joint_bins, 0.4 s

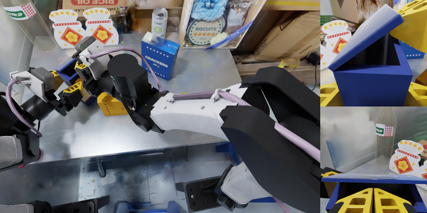R joints 42 102 47 48 -4 -2, 365 117 182, 69 71 -12, 72 -69 1, 0. L joints 10 99 19 73 52 6, 355 162 128, 74 -67 -8, -67 -74 -1, 50. Camera 59 -8 551, 40 -15 -91, -16 -98 9

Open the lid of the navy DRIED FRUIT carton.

128 130 135 123 128 128 0 128 128 128 128 128 128 107
